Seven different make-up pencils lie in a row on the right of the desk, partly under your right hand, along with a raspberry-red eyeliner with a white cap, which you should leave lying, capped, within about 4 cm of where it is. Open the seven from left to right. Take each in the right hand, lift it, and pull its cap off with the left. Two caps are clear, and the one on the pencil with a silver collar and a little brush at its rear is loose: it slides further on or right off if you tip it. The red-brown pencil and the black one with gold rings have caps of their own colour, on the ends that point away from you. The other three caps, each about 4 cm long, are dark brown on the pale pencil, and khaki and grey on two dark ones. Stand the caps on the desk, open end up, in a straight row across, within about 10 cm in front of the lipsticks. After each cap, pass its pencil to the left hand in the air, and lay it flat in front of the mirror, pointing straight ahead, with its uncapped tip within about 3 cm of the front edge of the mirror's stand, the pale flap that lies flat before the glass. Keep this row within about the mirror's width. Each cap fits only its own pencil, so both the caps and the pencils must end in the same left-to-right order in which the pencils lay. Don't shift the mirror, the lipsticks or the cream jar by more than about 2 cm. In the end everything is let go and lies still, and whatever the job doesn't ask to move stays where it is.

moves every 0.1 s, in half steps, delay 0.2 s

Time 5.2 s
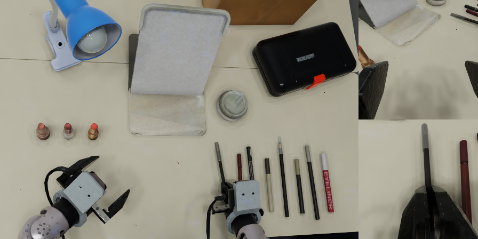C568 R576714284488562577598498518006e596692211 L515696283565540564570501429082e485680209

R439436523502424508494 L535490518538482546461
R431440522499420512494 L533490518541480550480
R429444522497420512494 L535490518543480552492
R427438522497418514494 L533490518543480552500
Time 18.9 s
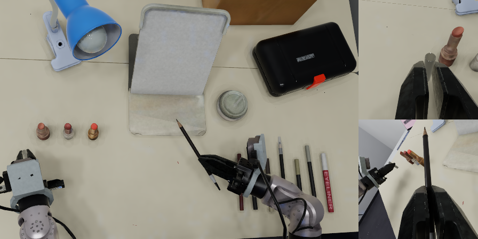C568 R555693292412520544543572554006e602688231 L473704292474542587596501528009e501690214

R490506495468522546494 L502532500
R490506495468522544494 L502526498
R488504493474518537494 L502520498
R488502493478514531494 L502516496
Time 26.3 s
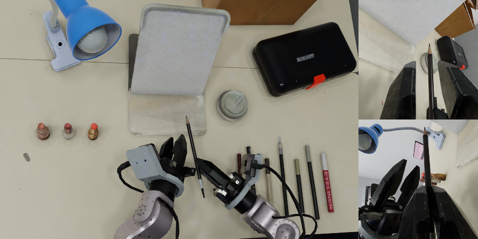C568 R554695292422500563514598517006e588693222 L544690300529532590564423507023e518692221

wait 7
Re500500500 Le494500500
L502498500
L504496500
L508494500
L510494501
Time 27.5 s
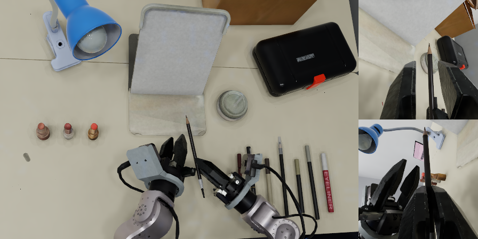C568 R554695292422500563514598517006e588693222 L544690300529532590564423507023e517692221

Re500500500 L508496500e498500502
Re500500500 L504498500e488500503
L514512507
Re500500500 L516512505e496500502
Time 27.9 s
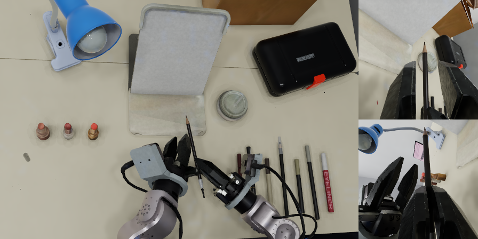C568 R554695292422500563514598517006e588693222 L546689300529532590564423507023e518692222

L524520509
Re500500500 L514510507e498500504
L518514509
Re500500500 L510508505e496500504
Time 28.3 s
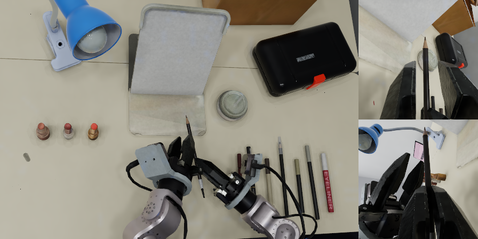C568 R554695292422500563514598517006e588693222 L549692301530533590563423507023e517692223

L516514507
L510508507
L506506504
L500500502502498500477
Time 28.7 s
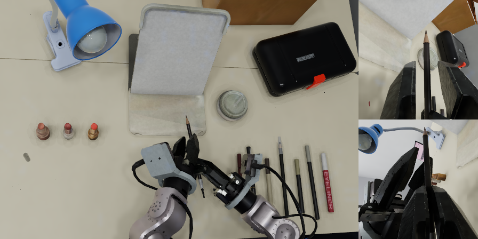C568 R554695292422500563514598517006e588693222 L552694302530533590563423507023e518692223

L500498502504500500477
L498500502502500500489
L498500502502500502495
L496500500500498502495
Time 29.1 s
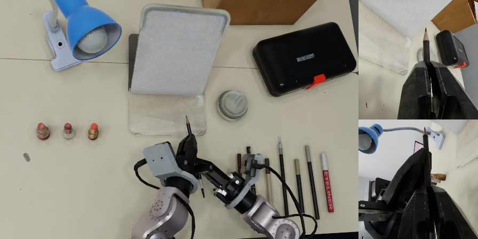C568 R554695292422500563514598517006e588693222 L552694302530532590563423507006e518692223

L498500500500498502495
R500500500500500500514
R500500500500500500510
R500500500500500500507
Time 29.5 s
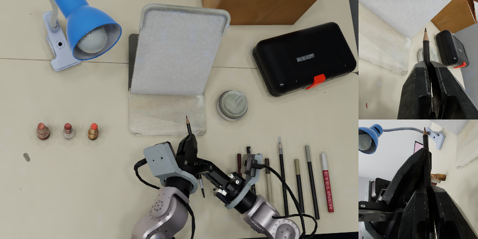C568 R554695292422500563514598517007e588693222 L552694302530532590563423506006e518692223

hold
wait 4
R516498503
R532496506500500496500
R552498501501506478500
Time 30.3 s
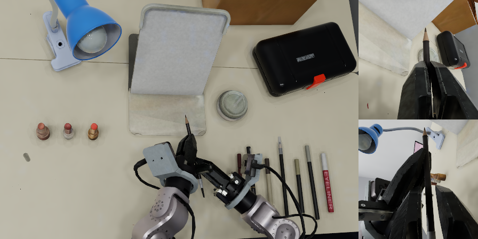C568 R554696292422500563514598517016e589693222 L552694302529532590564423507006e518692223

R564504495502510460500
R563510481505514438500 L496502500500502502495
R559518473506518422500 L494504498500502504495
R554520469507520414506 L475518489493504526495
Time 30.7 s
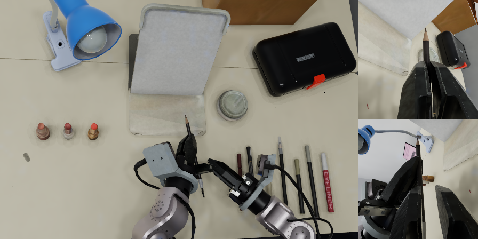C568 R561696292424509564525595517016e592692222 L552694302529532590564423507006e518692223

R556520471509520412506 L455530480486506543495
R556524469507520412500e522496457 L435540473479508563495
R556524467505518410500e526492455 L432542468476510569495
R556520469507520410500 L424546468476510573495
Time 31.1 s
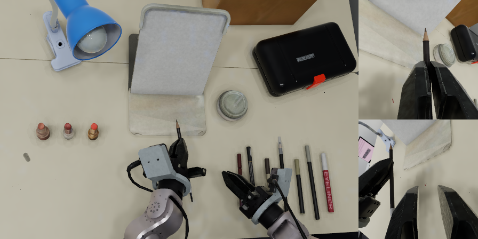C568 R571700286443539572567572514020e594693216 L548698300525540588574433509006e514692224

R554516471509520412500 L422548466476512575495
R551514477508518424500 L429544470478510569495
R545508482507514436500 L437542473479508559495
R531504490504510462500 L459540484486504537495
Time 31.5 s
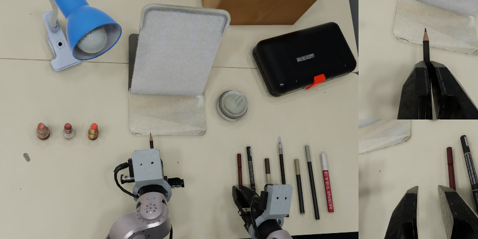C568 R581705279481561577597522507021e598691208 L533706294506561579597478510006e505690226

R518502495503506480500 L474540493493502520495
R512500499502506492500e514494497 L486536499498500508495
R510500499502504494500e516494497 L486530503
R508500498 L490518505
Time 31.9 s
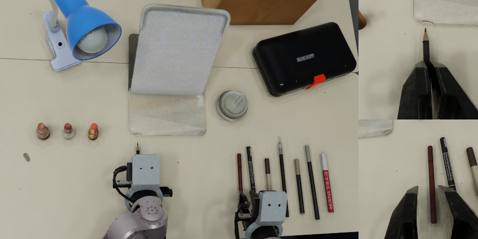C568 R584706278496561579600501504021e600690206 L528713291496567574600498506006e503689227

R506502496 L488510503
R508502498 L490504503500496502514
R508500498 L490502503500496502510
R506498500 L490502503500496502507
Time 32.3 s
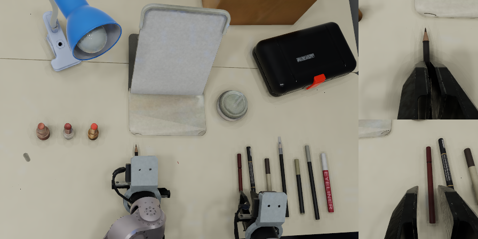C568 R585706277497561579600500503021e601690205 L528716291496567574600499506007e502689226

L490500503
L490500503
L492500504
L496500502
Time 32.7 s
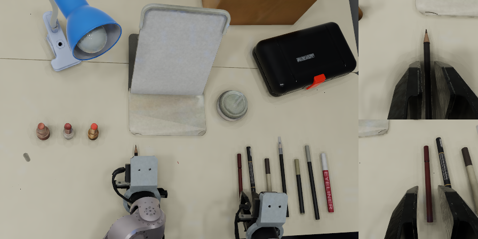C568 R585706277499561579600499502021e601690205 L527716291495567574600499507016e502689226

hold
hold
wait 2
R500508504 L504490502506502500500
R500516506 L508480504510504501500
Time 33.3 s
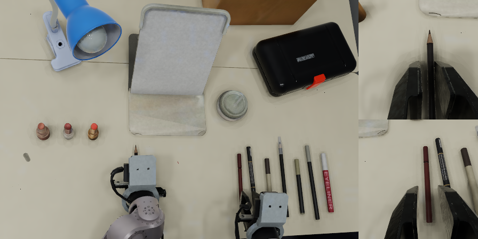C568 R586706277499561580600499502021e601690205 L527716291495567574600500508016e502689226

R499536510 L522458507522510501500
R499552514498502500500 L532442508528514501500
R499552512 L528450505524512499500
R500548506 L518468501516508499500
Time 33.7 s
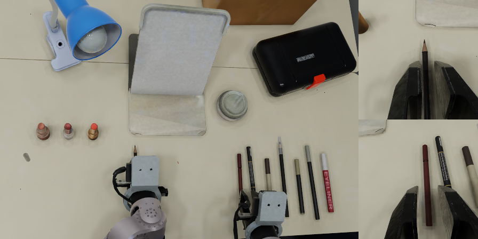C568 R586709279499560580600500502021e602689204 L528712292496561579600500505016e502689226

R498534502 L510486501508504500500
R498524502 L506496498
R498512502500498500479 L504500498
R498508500500498500479
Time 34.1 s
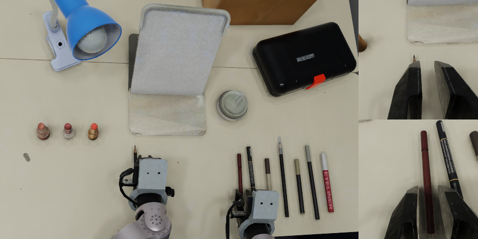C568 R586716280500561579600500500021e603689203 L530706293499553585600500501016e501688225

R498504498500498500491
R498504498498498500493
R498504498498498498493
R498506498498498498493
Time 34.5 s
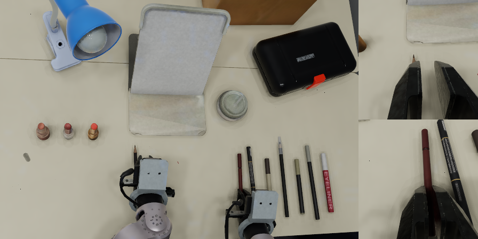C568 R586717280499560580600500501007e603689203 L531706293499553585600501501016e501688225

R498504498
R500504498
R500504498
R500504498
hold
